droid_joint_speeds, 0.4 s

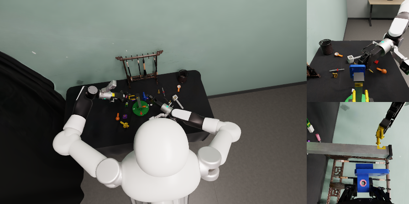R joints 56 42 -89 -95 -29 13 -17, 518 28 198, 68 73 -4, -1 6 100, 22. L joints -84 51 94 -63 -61 -1 -71, 506 164 244, 4 -87 -50, -100 -5 1, 36. Camera -40 21 1267, 43 -2 -90, -10 -99 -2

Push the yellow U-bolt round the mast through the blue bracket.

[-0.08, -0.09, 0.07, 0.03, 0.00, 0.01, -0.02, 1.00, -0.04, -0.02, 0.07, 0.02, -0.04, -0.03, 0.00, 1.00]
